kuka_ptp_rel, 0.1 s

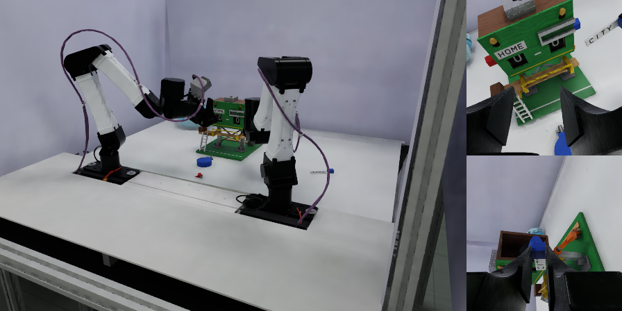R joints 43 83 16 62 43 77, 321 -124 149, 100 1 -8, -7 -29 -95, 16. L joints -65 73 26 41 -47 8, 257 55 171, 95 -30 -8, -31 -92 -23, 55. Camera -878 -591 513, 84 41 -36, 44 -90 0

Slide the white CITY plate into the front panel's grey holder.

R: PTP_REL {A1 0.01, A2 0.05, A3 -0.06, A4 0.08, A5 -0.04, A6 -0.03}
R: GRIP(0.0)
L: GRIP(55.3)
